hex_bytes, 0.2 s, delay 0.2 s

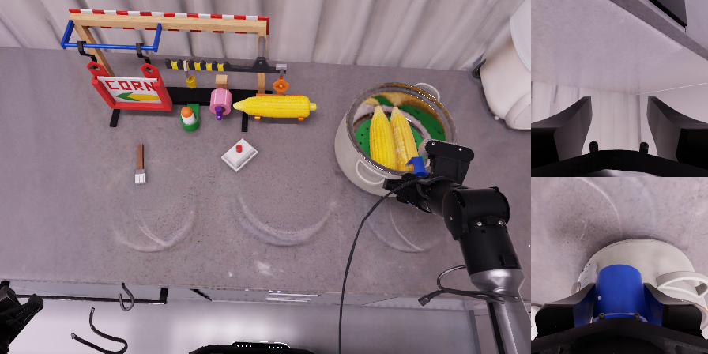R 315 621 251, 12 87 48, -97 0 25, 51. L -436 601 32, -51 58 64, -79 -1 -62, 52. Camera 772, 2 91 40, 100 -2 0

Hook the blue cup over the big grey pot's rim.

804800806800800800E21800800800800800800642
